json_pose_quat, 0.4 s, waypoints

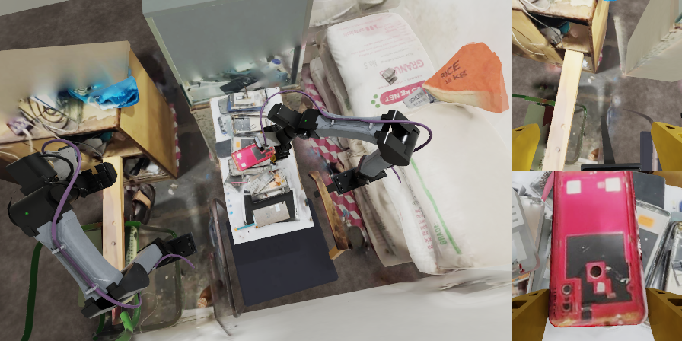R 223 -94 84, 1 56 -83, 100 2 3, 76. L 273 438 302, 45 -1 -89, -2 -100 0, 93. Camera -12 50 1029, 18 -7 -98, -36 -93 0
{"right": {"position": [0.223, -0.094, 0.084], "rotation": [0.198, -0.667, -0.686, -0.214], "gripper": 0.076}, "left": {"position": [0.273, 0.438, 0.302], "rotation": [0.002, 0.973, -0.010, 0.232], "gripper": 0.093}}

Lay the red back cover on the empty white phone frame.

{"right": {"position": [0.224, -0.087, 0.075], "rotation": [0.218, -0.657, -0.689, -0.214], "gripper": 0.070}}
